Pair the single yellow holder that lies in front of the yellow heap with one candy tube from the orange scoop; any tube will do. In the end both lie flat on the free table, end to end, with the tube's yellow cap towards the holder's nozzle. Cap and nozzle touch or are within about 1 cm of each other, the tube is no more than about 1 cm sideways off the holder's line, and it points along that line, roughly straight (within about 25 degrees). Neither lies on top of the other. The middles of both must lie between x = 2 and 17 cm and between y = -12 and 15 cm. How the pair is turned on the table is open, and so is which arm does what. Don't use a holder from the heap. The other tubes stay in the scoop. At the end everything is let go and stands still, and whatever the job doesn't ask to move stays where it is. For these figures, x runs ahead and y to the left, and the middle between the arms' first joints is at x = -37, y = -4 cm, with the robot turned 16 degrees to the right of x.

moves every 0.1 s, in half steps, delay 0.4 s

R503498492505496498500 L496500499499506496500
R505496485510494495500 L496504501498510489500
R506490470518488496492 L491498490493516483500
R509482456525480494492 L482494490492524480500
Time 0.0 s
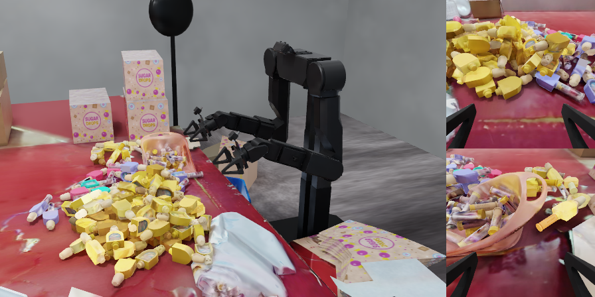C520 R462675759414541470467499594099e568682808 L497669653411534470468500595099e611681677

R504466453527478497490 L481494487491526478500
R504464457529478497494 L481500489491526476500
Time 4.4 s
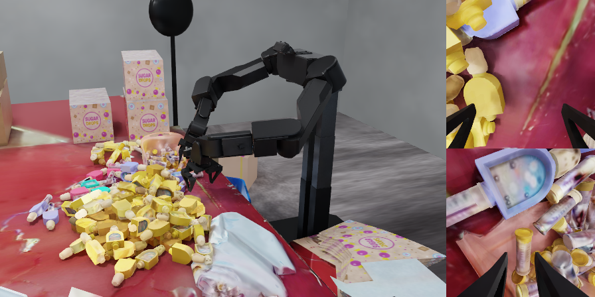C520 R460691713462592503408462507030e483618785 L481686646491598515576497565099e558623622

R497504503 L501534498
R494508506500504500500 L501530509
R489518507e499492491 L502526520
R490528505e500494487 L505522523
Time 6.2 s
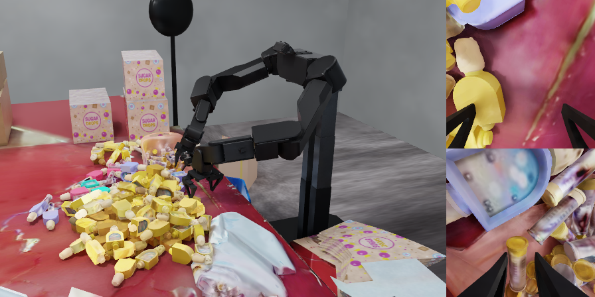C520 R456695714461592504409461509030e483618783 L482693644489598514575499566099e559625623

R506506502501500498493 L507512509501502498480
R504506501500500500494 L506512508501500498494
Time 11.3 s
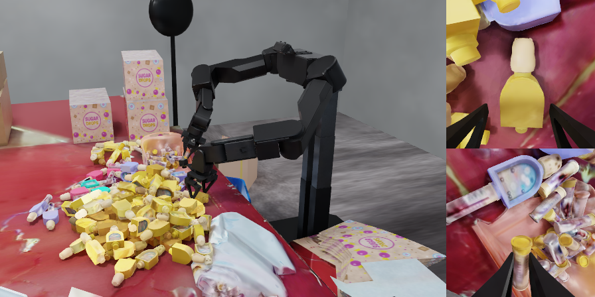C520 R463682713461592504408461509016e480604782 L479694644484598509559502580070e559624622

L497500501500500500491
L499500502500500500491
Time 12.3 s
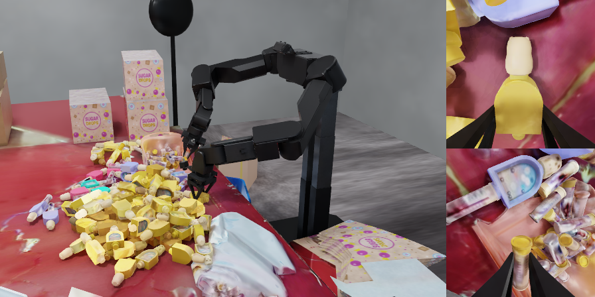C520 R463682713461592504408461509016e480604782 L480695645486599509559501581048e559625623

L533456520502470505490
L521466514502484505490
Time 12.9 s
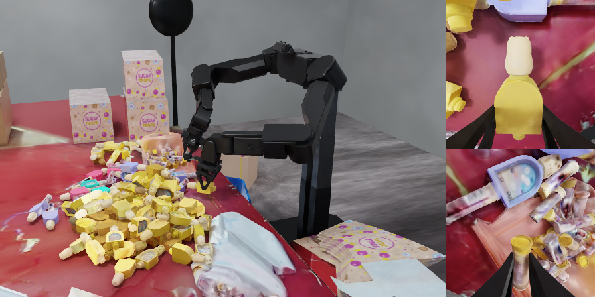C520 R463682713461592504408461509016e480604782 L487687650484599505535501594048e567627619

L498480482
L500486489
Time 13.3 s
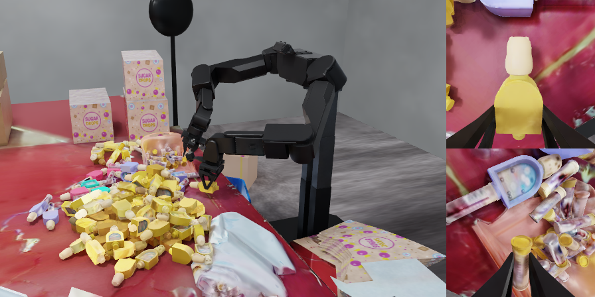C520 R463682713461592504408461509016e480604782 L489688652485599506535499594048e568627619

hold
hold
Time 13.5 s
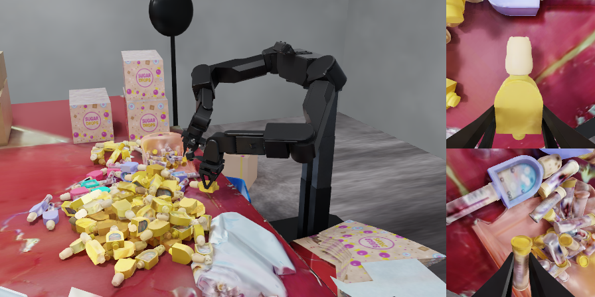C520 R463682713461592504408461509016e480604782 L489687650485599505535500594048e568626618

hold
hold
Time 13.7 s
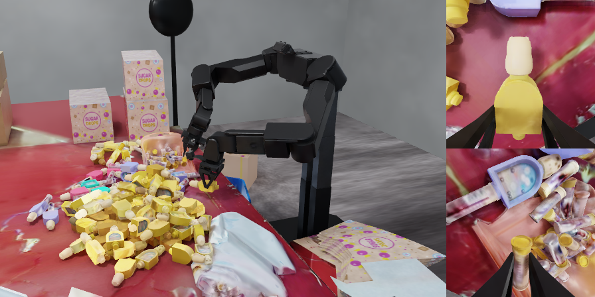C520 R463682713461592504408461509016e480604782 L489686650484599505535500594048e568626618

hold
L508498507500482500490
L516498516500466500490
L520500534502468501490
Re500482489 L523514542503468497490e492514510
Re498480487 L514514545503468497490e480510514
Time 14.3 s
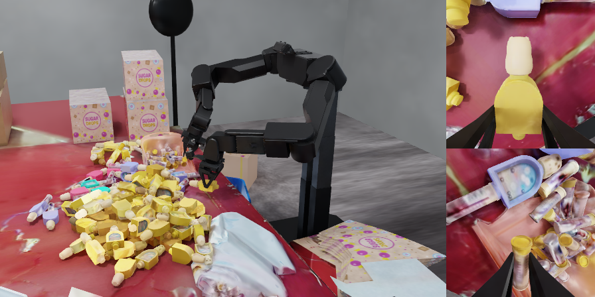C520 R463682713461592504408461509016e480604782 L488686650484599505531501595048e568626618

R497496497 L507512553501472498490
R505500491 L490504554499472502490
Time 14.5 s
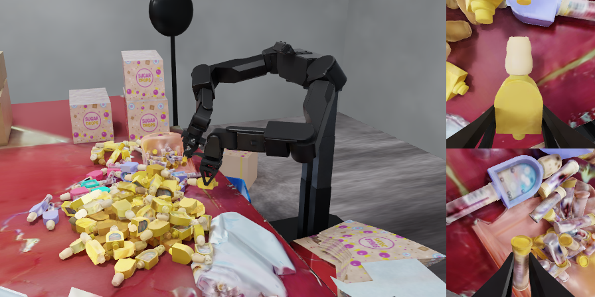C520 R463682713461592504408461509016e480604782 L488683650481598501516502599048e569626618

R504504495 L493510557504472499490
R503502497 L490514552503470499490e452506530
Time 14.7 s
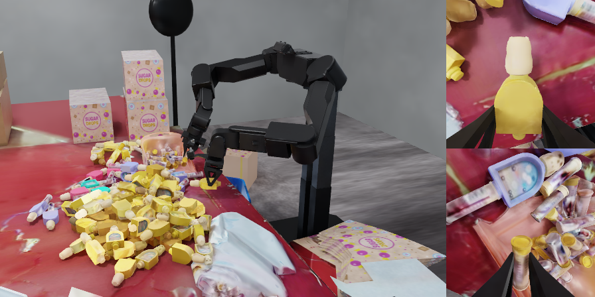C520 R463682714462592504408462510016e480603782 L491685651483599499500501600048e569628619

Re500482487 L490518547503468499490e449500531
R502504501e500480487 L487516542499470497490
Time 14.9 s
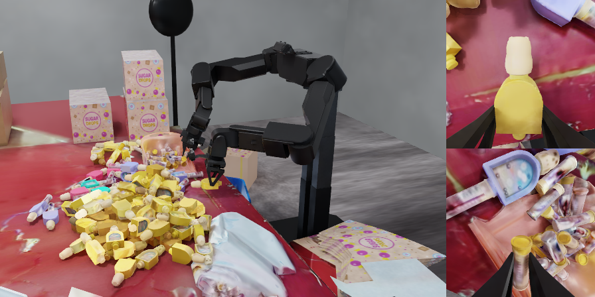C520 R462682714461592504408461509016e480602781 L491685654483598496487502599048e566629620

R499496497 L478510539499468502490
R504494489 L479522535500468500490
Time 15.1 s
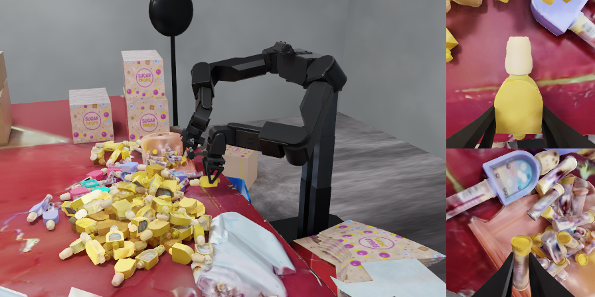C520 R462682714461592504408461509016e480602781 L490685657483598495473500596048e563630623

R505498493 L484528533501466498490e457516544
L488534528501464498490e461518544
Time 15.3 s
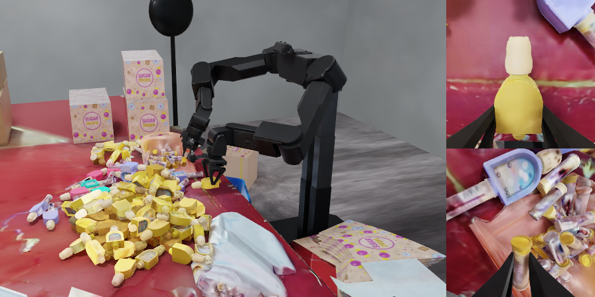C520 R462683715462592504408462510016e480601781 L490687661485599493461500592048e558631626

L491534525499466497490
L493532521501480498490
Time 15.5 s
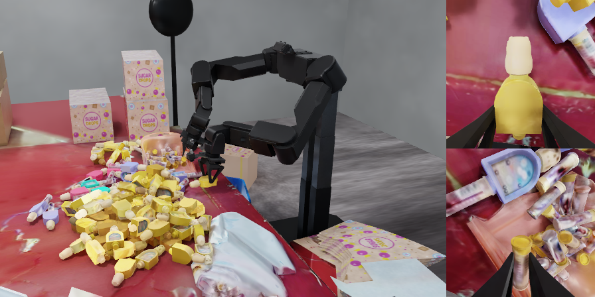C520 R462682714461592505408461509016e480600780 L488687663484598491449500586048e554632630

Re501488490 L498532518
Re501488492 L509532510
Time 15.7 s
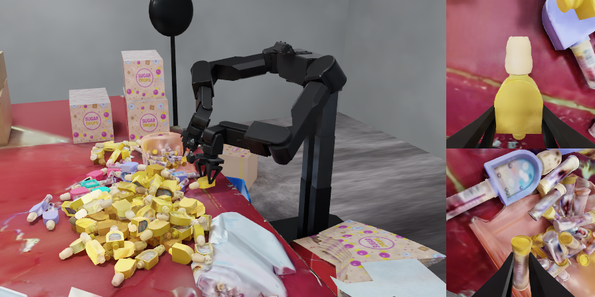C520 R463682714461592504408461509016e480600780 L486690665485598489437499578048e551634633

L509524510
R506500494499506496490 L502512511
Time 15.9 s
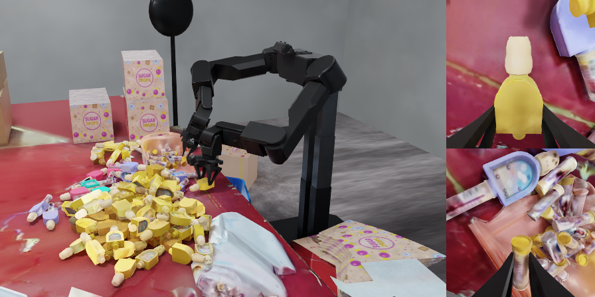C520 R462682714461592504408461509016e480599780 L485691666486598487429499570048e548635636

R515502486496510492490 L502510511
R532502469492520487490 L502510511501502498519
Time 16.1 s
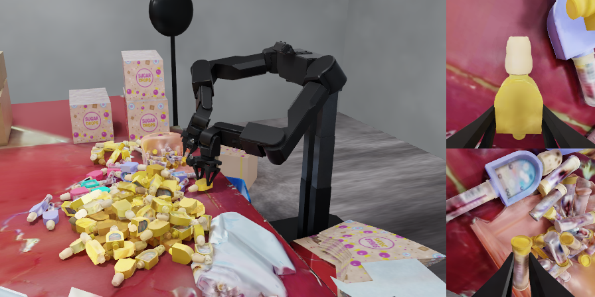C520 R463682714462592504408462510016e480599779 L484693666487598487428499569048e548636638

R542500459490528482490 L504510512501502498519
R553508453488526479490 L504490508501504498513
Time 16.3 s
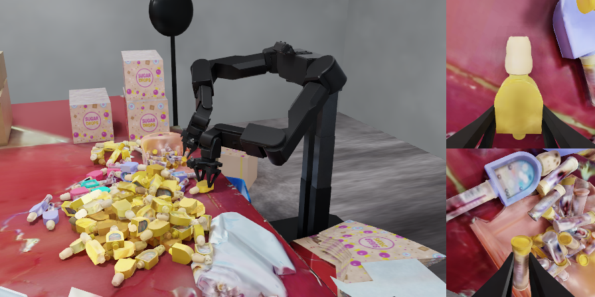C520 R463682714461592504408461509016e480598779 L485694666487598487428500569048e548637638

R551508456489528477490 L503472503501508498500
R540506463490528480504 L506446487497514501500
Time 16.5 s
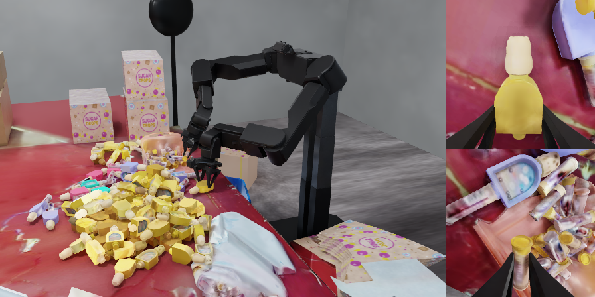C520 R464681712464593505408463514016e480598778 L485694666487598487428500569050e548637638

R531504466491526484490e507508473 L507422467495516507500
R529506472493522485494e505502472 L512420453495516509500
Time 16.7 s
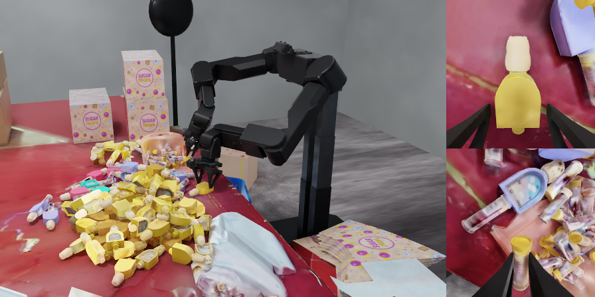C520 R469680708470595504408470524016e480600775 L485694667488598488428500570064e548638639

R520504473495518490495 L528442450495516507500
R521506476496522488494 L539458448494516506500e548452441
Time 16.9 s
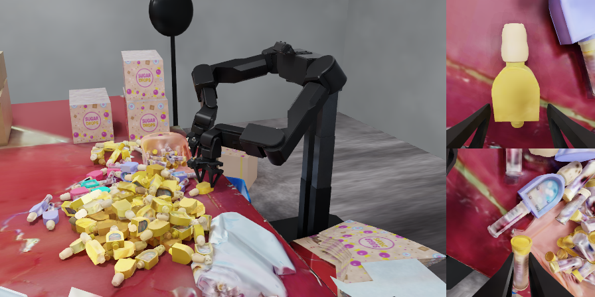C520 R475680703477597503408478533016e481603773 L486693670489599489431500572065e548636638

R523504472494524487490 L547464438494514506500e560454438
R522510480495514490490 L527466452494510506500
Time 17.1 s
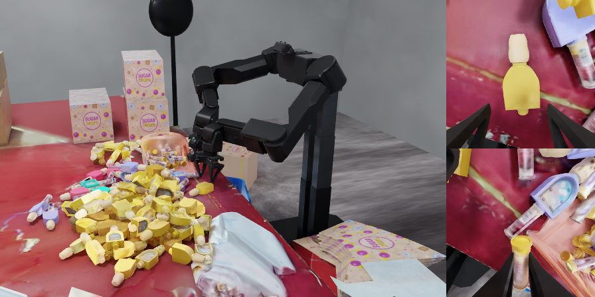C520 R479681700484599502410485542016e482604770 L487686666486598489434500575065e549631633

R524514479496514488504 L526466456495508507500
R526516473495522485500e509512475 L532466452495512509500
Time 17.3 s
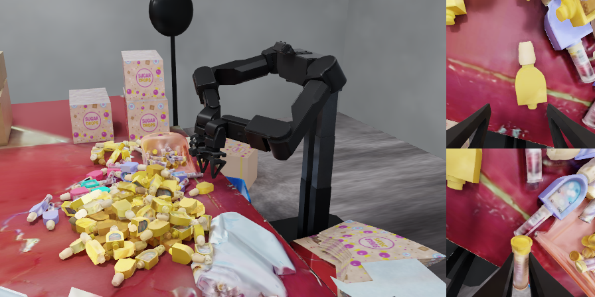C520 R481680698487599501413488547016e482604768 L489681662484598489439499579065e552627628

R534518463493522485490e513518469 L543462432495510509500
R519512477498512493490 L534474446496506505500
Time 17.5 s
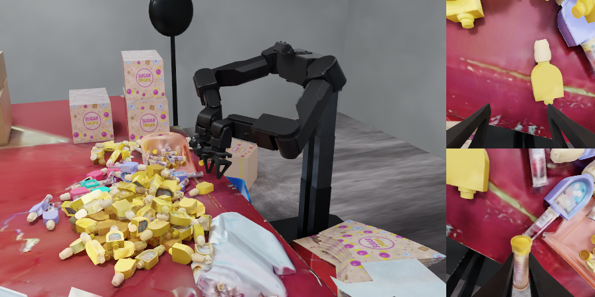C520 R484680695490600499415492552016e483606766 L494679656482598487442500581065e557623623

R516524478498512493504 L528484469499506504500
R517530476498514493500 L526490481499508502500
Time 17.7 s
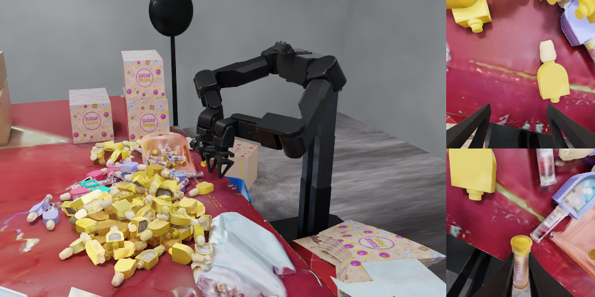C520 R486681693495600498418497557016e484607765 L496677654479597487446500584065e562621620

R524532473497512490490 L528490474
R520526479498510493490 L525488471497500501500
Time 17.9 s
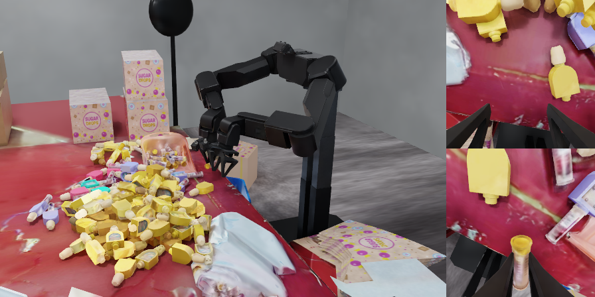C520 R490681689498600496421501561016e485608762 L499673646476596485448500586065e568619616

R509522486499510496504 L519492481
R506516489499508496500 L517494487500504500500
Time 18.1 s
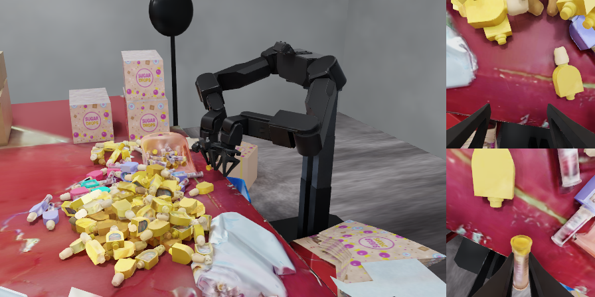C520 R491683687499600495423502564016e486610760 L500672645474595486451500587065e572617614

R505518491499506496490 L513496492e513484492
R503518492501506498490 L512498491e508484494
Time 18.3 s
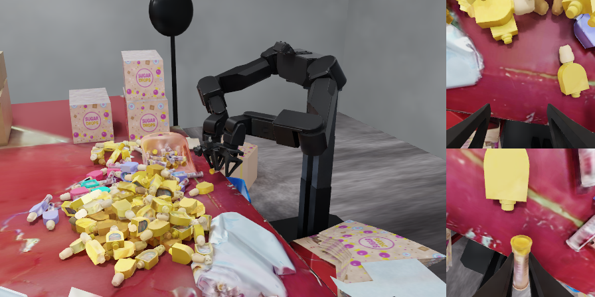C520 R495685685502600494424505565016e487613758 L502671642473595485452500588065e575616612

R503520492501506498504 L507496492
R505520491 L503490492
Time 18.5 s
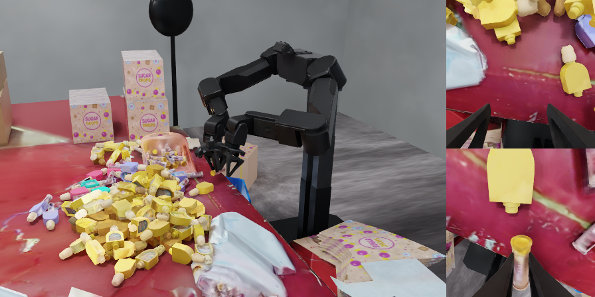C520 R496686683502600494425506566016e488614757 L503670641472595485453500588065e576616612

R504522495503504499490 L503490491
R501518498 L503492492
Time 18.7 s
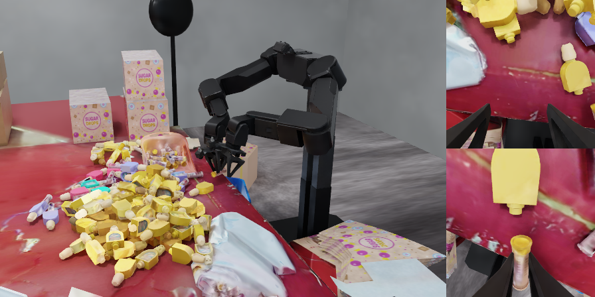C520 R496687682503600493426506567016e489615756 L504671641472595486454499589065e577615611

R497512501501504498504 L504494495
R495510502 L503496499
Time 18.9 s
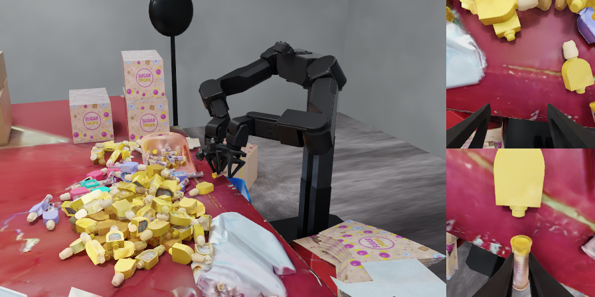C520 R497688681503600493426507567016e489616755 L504671642473595486454499589065e577615611

R494512506503504499490
R494512506
